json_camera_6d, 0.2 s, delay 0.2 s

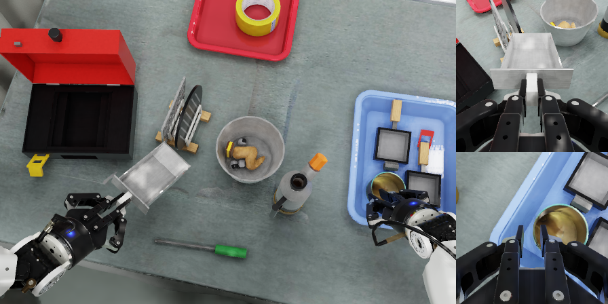R 317 95 999, -20 -23 95, 93 -36 11, 23. L -197 92 880, 48 -41 78, 73 68 -10, 13. Camera 1052, 0 -31 -95
{"right": {"position": [0.317, 0.095, 0.999], "rotation": [-0.314, -0.907, -0.282, 0.929, -0.355, 0.108], "gripper": 0.023}, "left": {"position": [-0.197, 0.092, 0.880], "rotation": [0.488, -0.610, -0.624, 0.727, 0.680, -0.096], "gripper": 0.013}}

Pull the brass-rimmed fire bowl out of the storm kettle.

{"right": {"position": [0.248, 0.135, 0.944], "rotation": [-0.124, -0.932, -0.341, 0.989, -0.142, 0.030], "gripper": 0.077}, "left": {"position": [-0.306, 0.153, 0.920], "rotation": [0.239, -0.607, -0.758, 0.901, 0.430, -0.061], "gripper": 0.000}}
